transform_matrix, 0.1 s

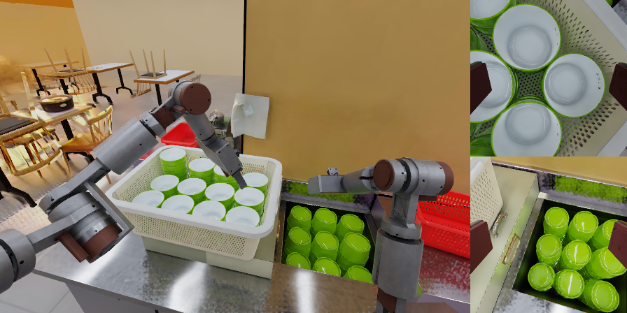R 614 -285 311, 73 0 -68, 1 -100 0, 84. L 627 -2 344, 11 -43 -90, -86 -49 13, 84. Base. Camera 53 3 751, 87 -1 -50, -1 -100 0
right matrix: 0.681 0.005 0.733 0.614 0.003 -1.000 0.004 -0.285 0.733 -0.001 -0.681 0.311; gripper: 0.084
left matrix: 0.498 -0.860 0.110 0.627 -0.756 -0.493 -0.430 -0.002 0.424 0.132 -0.896 0.344; gripper: 0.084
base: 0.000 0.000 0.000

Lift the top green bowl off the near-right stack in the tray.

right matrix: 0.680 0.005 0.733 0.614 0.004 -1.000 0.004 -0.285 0.733 0.000 -0.680 0.311
left matrix: 0.493 -0.864 0.105 0.624 -0.758 -0.485 -0.436 -0.006 0.427 0.135 -0.894 0.333
